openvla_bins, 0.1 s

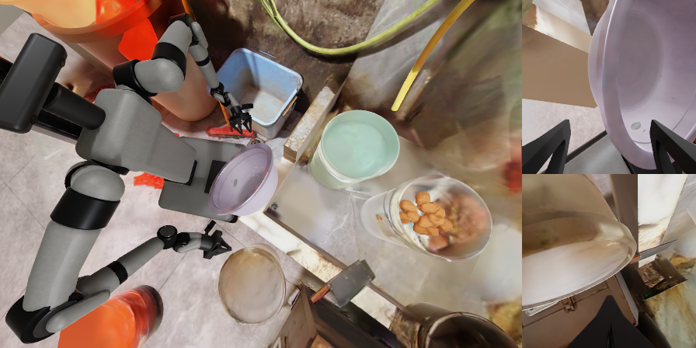R -133 313 732, 76 43 49, 61 -73 -31, 0. L -80 -225 919, 42 91 -2, -68 30 -67, 61. Camera 1063, -12 -23 -97

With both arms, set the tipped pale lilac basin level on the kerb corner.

119 118 130 124 125 116 0 128 128 128 128 128 128 178
